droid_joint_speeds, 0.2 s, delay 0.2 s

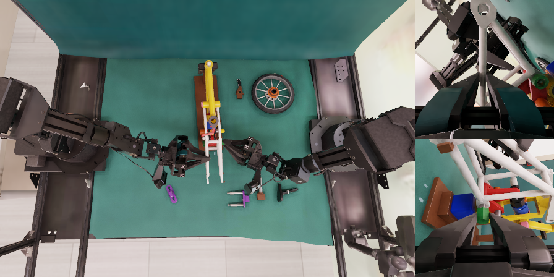R joints 22 23 52 52 -73 -92, -7 -49 96, 44 89 -12, 20 3 98, 16. L joints -9 7 52 -2 -49 135, -64 19 149, -12 -98 -18, 70 5 -71, 7. Camera -150 25 793, 22 -2 -97, 0 -100 2

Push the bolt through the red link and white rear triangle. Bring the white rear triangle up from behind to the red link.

[0.01, 0.00, 0.00, 0.02, -0.01, -0.01, 0.56, 0.00, 0.00, 0.00, 0.00, 0.00, 0.00, 1.00]
